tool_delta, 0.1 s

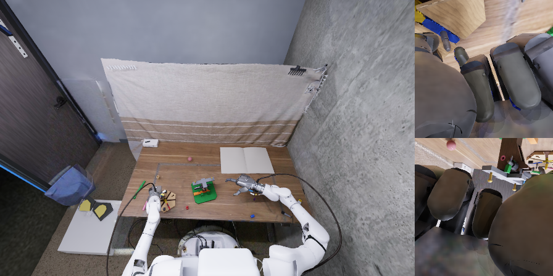R 186 1120 538, -72 69 -7, 47 41 -78, 92, tips -25 -114 238, -28 -220 238, 4 -138 136, 28 -137 128, 36 -151 114. L -337 1274 553, 1 100 1, -58 0 81, 22, tips -53 152 220, -51 181 221, -24 140 124, -1 144 121, 16 150 113. Camera 1317, 1 74 67, 100 -1 0

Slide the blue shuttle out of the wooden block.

R500500500500500500501t500499500i500500500m500500500r500500500 L499500506500500500502t500500500
